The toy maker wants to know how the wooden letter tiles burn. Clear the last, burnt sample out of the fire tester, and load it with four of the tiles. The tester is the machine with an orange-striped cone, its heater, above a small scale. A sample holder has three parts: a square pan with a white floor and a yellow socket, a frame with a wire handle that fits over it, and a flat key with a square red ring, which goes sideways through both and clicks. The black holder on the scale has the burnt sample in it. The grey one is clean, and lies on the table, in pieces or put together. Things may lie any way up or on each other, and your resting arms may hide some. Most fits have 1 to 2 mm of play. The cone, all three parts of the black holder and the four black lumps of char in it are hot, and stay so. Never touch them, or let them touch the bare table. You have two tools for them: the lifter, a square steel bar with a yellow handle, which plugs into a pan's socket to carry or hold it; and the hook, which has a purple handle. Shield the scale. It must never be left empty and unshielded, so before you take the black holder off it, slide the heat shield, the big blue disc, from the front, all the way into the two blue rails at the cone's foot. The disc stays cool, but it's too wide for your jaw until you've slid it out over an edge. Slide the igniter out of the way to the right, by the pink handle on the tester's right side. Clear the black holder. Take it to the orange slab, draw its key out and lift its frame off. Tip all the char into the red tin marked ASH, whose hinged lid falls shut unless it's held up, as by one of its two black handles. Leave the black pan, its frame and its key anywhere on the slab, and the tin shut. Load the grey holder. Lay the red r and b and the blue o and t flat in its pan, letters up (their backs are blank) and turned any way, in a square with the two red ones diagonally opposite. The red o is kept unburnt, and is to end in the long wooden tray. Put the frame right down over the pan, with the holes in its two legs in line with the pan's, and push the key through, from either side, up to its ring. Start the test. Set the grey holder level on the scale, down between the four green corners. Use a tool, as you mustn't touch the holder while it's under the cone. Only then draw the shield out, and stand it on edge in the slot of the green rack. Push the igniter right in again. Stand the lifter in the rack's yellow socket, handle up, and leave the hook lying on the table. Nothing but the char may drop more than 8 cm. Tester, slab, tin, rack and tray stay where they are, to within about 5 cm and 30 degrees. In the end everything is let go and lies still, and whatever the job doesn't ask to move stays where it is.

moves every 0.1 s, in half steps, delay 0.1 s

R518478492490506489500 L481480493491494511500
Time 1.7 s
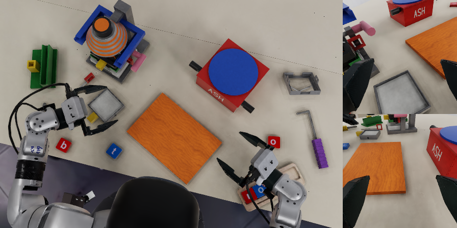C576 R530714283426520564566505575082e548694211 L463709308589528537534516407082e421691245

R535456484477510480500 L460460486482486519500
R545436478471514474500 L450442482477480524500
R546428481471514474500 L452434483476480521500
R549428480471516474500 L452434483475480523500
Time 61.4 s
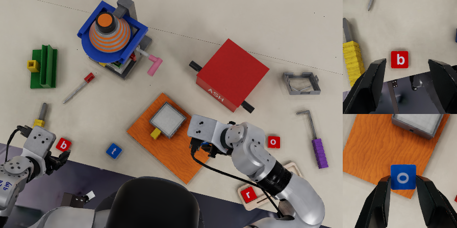C576 R516716286458590513532502595029e558673248 L431716284526581552589500454051e410668221

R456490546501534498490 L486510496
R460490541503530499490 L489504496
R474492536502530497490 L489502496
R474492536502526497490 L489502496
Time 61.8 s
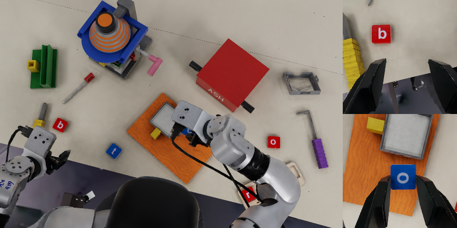C576 R508715292461590519549502587029e550677257 L430718284526581552589501454051e411669221

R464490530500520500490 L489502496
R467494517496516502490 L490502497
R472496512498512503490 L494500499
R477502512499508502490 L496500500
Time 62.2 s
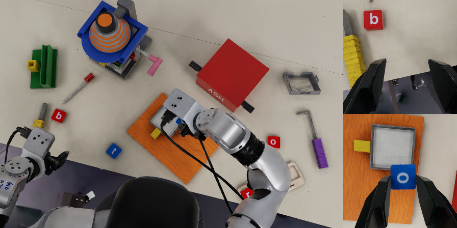C576 R504714297466591524560501580029e545675262 L429718283525582552589501455051e411668221

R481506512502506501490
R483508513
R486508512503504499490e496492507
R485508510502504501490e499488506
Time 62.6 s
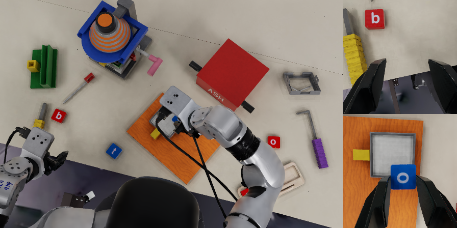C576 R502715299467591525563501578030e543675264 L428718283525582552590501456051e411668221

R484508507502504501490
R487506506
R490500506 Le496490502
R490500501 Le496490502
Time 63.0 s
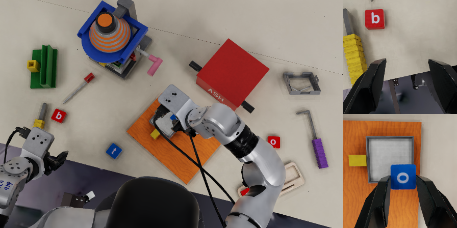C576 R501717300468591527565501576030e543675264 L428718283524582552590501456051e411668221

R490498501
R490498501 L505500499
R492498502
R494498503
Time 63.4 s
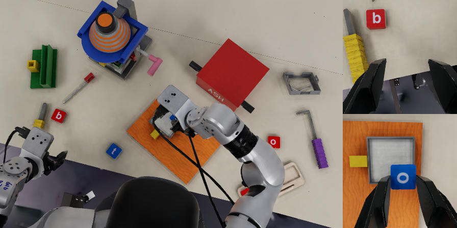C576 R500717300468591527565501576030e543675264 L428718284524582552590502455051e410667221

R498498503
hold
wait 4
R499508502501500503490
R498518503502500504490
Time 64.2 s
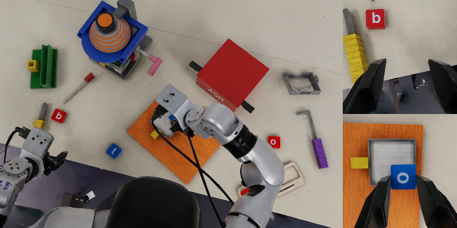C576 R500717300467591527565501576030e543675264 L428718283524582552590502456051e410667221

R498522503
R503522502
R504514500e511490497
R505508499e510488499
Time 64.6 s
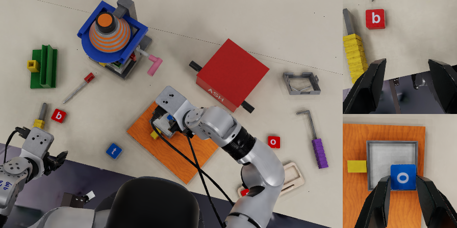C576 R499720301466590528564500577030e543676264 L428718283524582552590502455051e410667221

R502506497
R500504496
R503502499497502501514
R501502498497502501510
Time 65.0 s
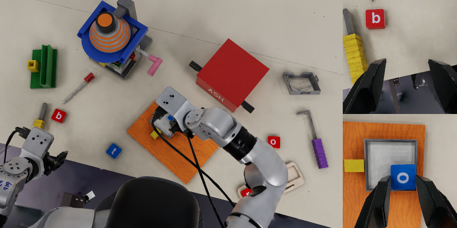C576 R499720301466590529564500577031e544674264 L428718283524582552590502455051e410667221

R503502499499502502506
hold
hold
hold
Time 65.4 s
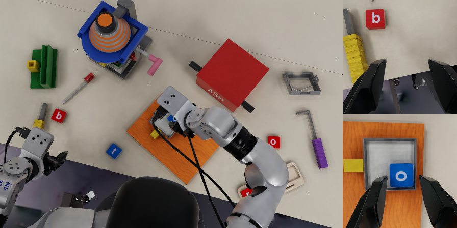C576 R500721301466590528565501576039e544674264 L428718283524582552590502455051e410667221

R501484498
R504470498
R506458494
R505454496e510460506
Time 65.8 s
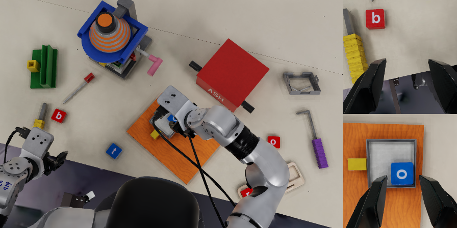C576 R500718300466590528565501576039e545673264 L428718283524582552590502455051e410667221

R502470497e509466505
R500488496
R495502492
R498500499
